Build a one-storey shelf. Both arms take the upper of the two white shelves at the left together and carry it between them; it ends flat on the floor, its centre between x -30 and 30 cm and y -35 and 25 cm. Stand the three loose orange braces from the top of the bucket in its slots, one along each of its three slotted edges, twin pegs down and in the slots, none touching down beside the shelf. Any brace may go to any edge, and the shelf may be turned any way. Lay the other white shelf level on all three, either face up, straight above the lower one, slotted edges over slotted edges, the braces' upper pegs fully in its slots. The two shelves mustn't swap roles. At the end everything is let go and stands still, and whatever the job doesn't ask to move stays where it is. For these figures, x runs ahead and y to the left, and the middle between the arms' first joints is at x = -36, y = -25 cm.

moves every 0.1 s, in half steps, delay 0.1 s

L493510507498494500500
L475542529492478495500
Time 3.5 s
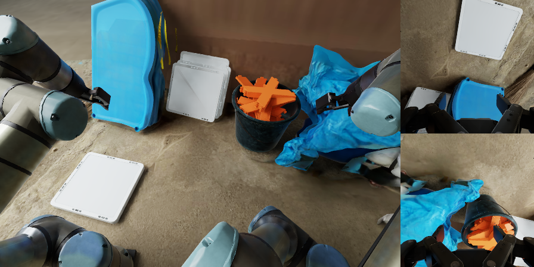C548 R602614371502588547400499505087 L420616382503590543400500506087

L442590554485454492500
L401640571477432485500
L364682567472414483500
L328718547468402480500
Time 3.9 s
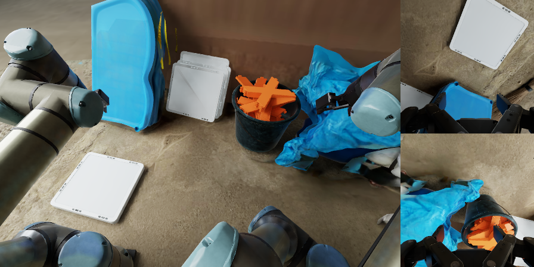C548 R602614371502588547400499505087 L405638393496595532405506470087

L308740511468394478500
L370658493479432486500
L375656468481432486500
L377660446481432486500
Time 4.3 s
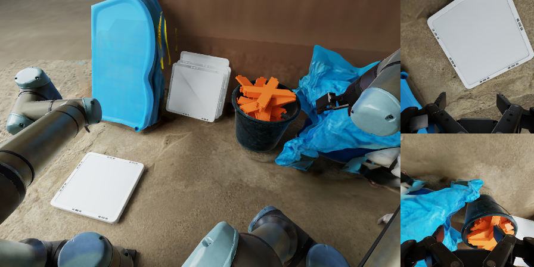C548 R602614371502588547400499505087 L379669394494599515431506428087

L345708414476410483500
L387662415483430486500
L432602438489456491500
L471546471494480495500
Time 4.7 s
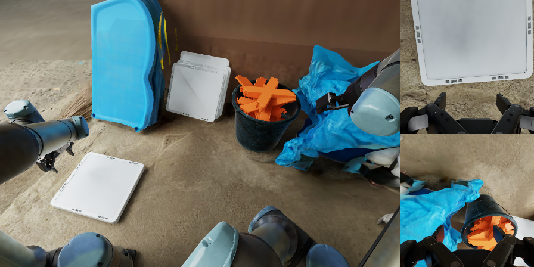C548 R602614371502588547400499505087 L356701380500600501472501404087

L493512493
hold
hold
hold
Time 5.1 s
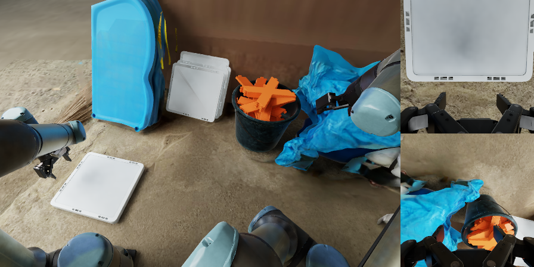C548 R602614371502588547400499505087 L355702379500600500474500404087

hold
R498502500
R492504499498504502500
R484510500495510506500
R476516501493518509500
R470520501493522511500
R464524500491526511500
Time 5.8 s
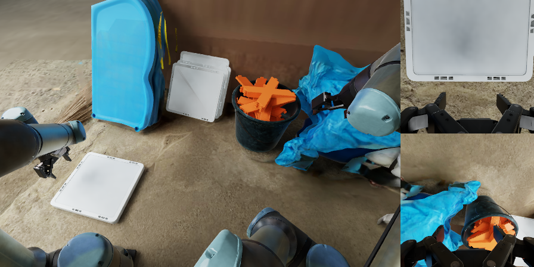C548 R598616371502590544401495515087 L355702379500600500474500403087

R460526498491528511500
R456528499489532511500
R454528497491534511500
R454528497491536509500
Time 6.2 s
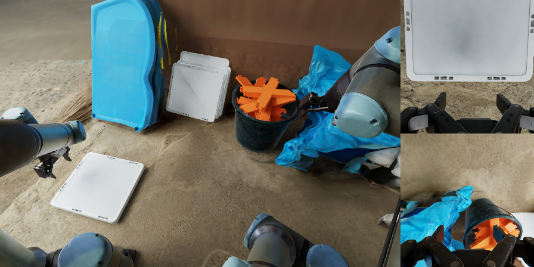C548 R591621370504593537406490534087 L355702379500600500474500403087

R456526495491536507500
R456524495493534505500
R458520495496532504500
R462518496498530502500
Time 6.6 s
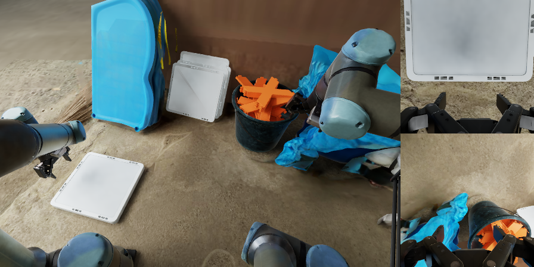C548 R583625369508594533416488553087 L355702379500600500474500403087

R466516496498528502500
R472514497498522502500
R478510498500516502500
R488506499500510500500
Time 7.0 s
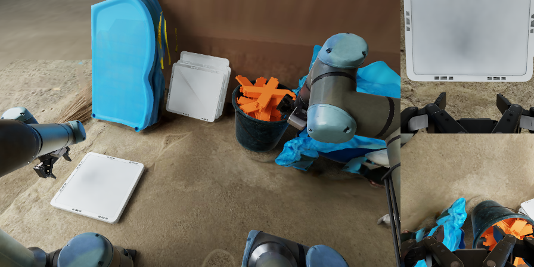C548 R578627369512595530425488565087 L355702379500600500474500403087

R494504499
hold
hold
hold
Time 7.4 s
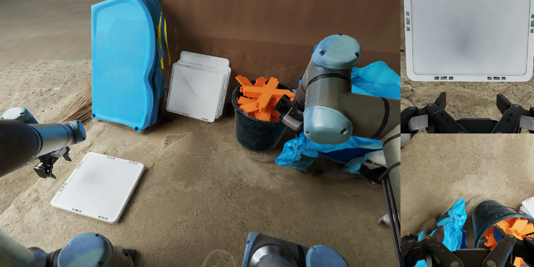C548 R577628369512595530427488567087 L355702379500600500474500403087

hold
R498500502
R493502507500502502500
R486504515500504504500
R477504524499508506500
R466506530499510508500
R458510538499512510500
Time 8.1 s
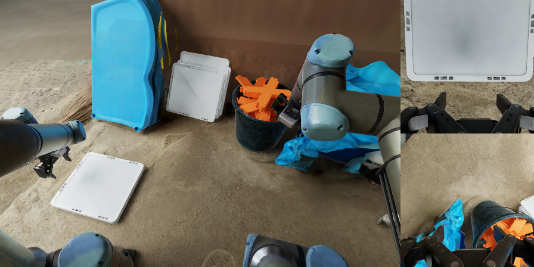C548 R573629372511595529430487570087 L355702379500600500474500403087

R449514543499514512500
R436516547499516512500
R426520550498520514500
R414526551496522514500
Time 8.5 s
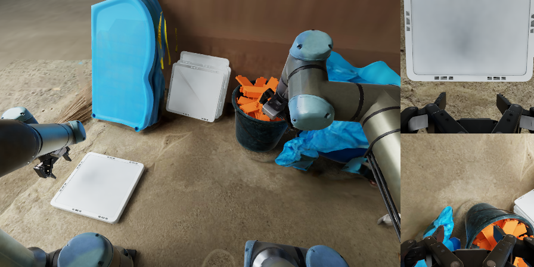C548 R563632380506596527438483577087 L355702379500600500474500403087

R406532550496522516500
R392538548494524513500
R384544545494524513500
R373550540492526513500
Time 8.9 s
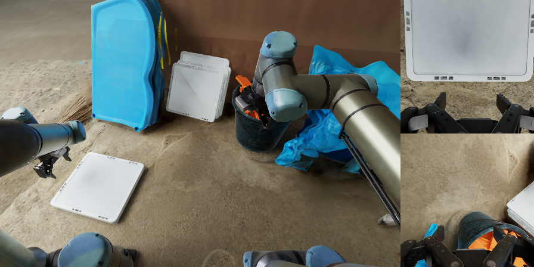C548 R544639389501597523452480586087 L355702379500600500474500403087

R365556533490526513500
R354562526490528513500
R349568515491530511500
R345576505491530509500
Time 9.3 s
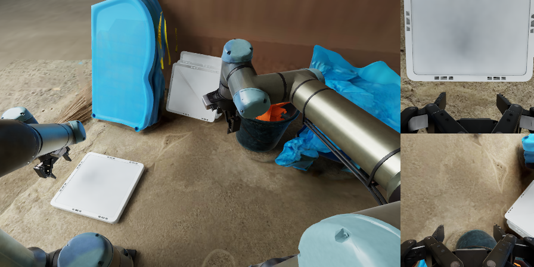C548 R519650394497598518469482593087 L355702379500600500474500403087

R340580492489530507500
R339584482489528507500
R340586470489528505500
R345590461489528505500
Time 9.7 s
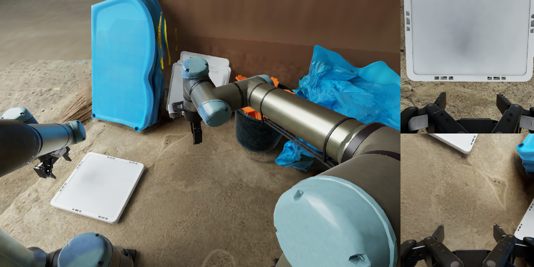C548 R491665391496599512487488598087 L355702379500600500474500403087

R349590451490528503500
R358590442490528501500
R366590435490526499500
R377588430492524499500
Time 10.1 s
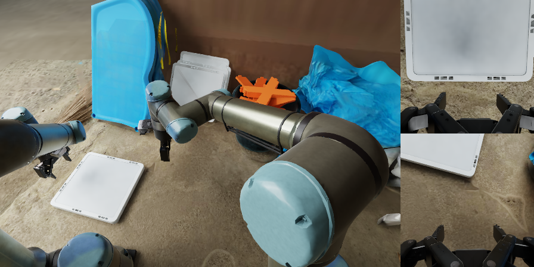C548 R465682381497600506505494600087 L355702379500600500474500403087

R389584427494522499500
R400578426494520499500
R413572430494518497500
R425564435494516497500
